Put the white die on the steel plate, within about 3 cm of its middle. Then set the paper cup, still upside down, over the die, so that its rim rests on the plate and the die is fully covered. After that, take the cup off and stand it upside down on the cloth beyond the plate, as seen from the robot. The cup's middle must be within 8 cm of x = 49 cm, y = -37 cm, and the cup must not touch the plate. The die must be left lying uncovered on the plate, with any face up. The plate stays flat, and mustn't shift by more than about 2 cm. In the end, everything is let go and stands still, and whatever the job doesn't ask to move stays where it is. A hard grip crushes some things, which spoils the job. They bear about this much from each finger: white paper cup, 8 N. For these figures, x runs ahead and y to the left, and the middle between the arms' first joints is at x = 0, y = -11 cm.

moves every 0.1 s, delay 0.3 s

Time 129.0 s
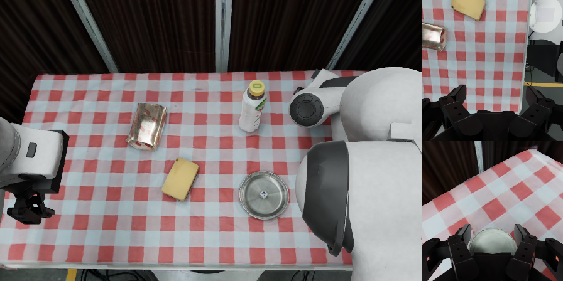C566 R575707378539577551580500440057e544580275 L419645294500600499500499400085e418560176

hold
hold
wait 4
R500488499
R500476499
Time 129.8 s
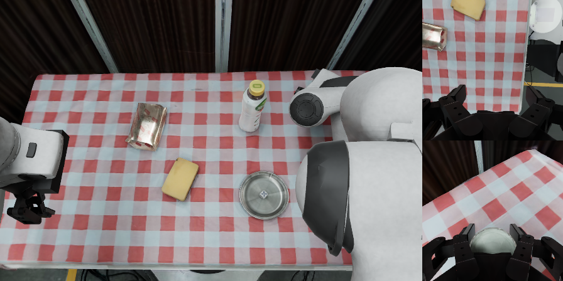C566 R575707378539577551580500440051e544580275 L419645294500600499500499400085e418560176

R498457494
R496439488
R496448484
R497463482
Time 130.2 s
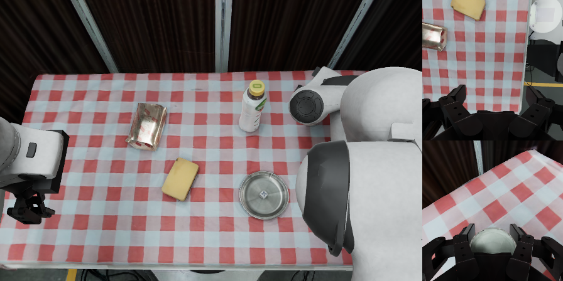C566 R575705379539577551579501439051e544579274 L419645294500600499500499400085e418560176

R498481482
R498493484
R498498487
R498497492
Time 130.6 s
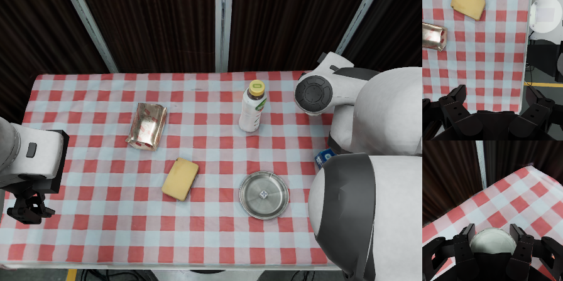C566 R574692379538576552579502439051e545572267 L419645294500600499500499400085e418560176

R498495496
R498494500
R499496501
R500498501
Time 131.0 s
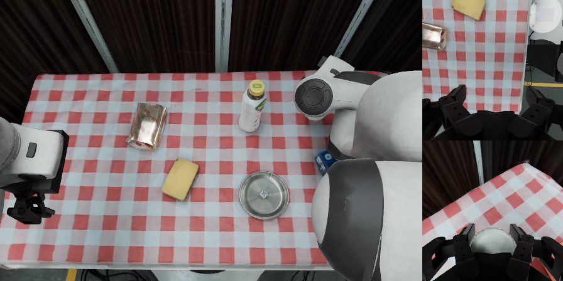C566 R574692375539577550579500439051e545570265 L419645294500600499500499400085e418560176

hold
R501502501
R501502501
R501502501
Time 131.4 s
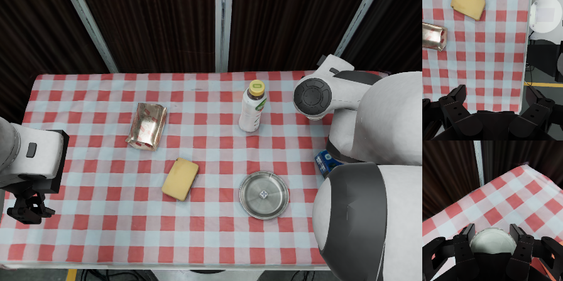C566 R573691375539577551579500439051e545569264 L419645294500600499500499400085e418560176

R501501501
R501501501
R501501501
R501501501
R501501501
R494501490
R487501478
R480499466
R474495458
R472491454
R472489452502504500500
R473489451502508500500
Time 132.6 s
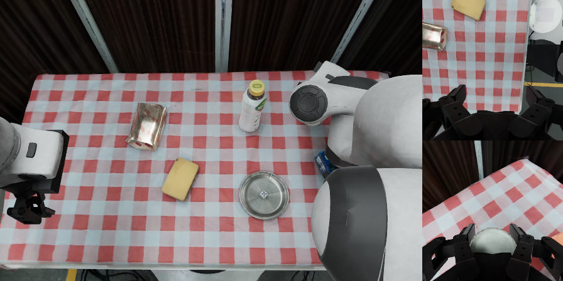C566 R570693370539578550580499440051e544568262 L419645294500600499500499400085e418560176

R473489450502510500500
R480490463502508500500
R479490463502509501500
R479491461502510501500
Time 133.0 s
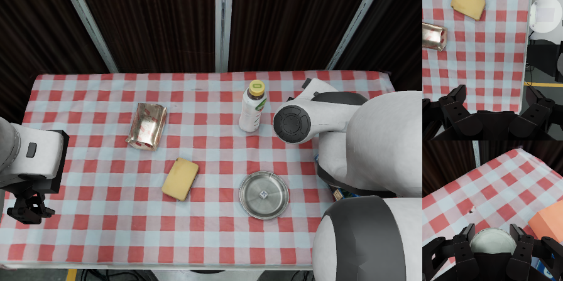C566 R563692358541577548578498437051e542563255 L419645294500600499500499400085e418560176

R476492456502512501500
R480492466502509501500
R478492464503509501500
R478491463503510501500
